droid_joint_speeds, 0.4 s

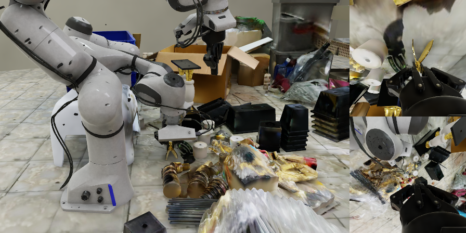R joints 2 -42 12 -147 24 115 35, 357 -200 355, 13 26 -96, 54 79 29, 0. L joints 47 -71 -107 -113 -57 101 -123, 215 -92 20, -1 38 -92, -100 -1 0, 17. Camera 113 -1140 575, 11 92 -37, 99 -12 0

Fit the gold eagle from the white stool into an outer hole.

[0.00, 0.07, 0.04, 0.03, 0.15, -0.03, 0.16, 1.00, -0.24, 0.07, 0.23, -0.15, 0.08, 0.00, 0.01, 1.00]
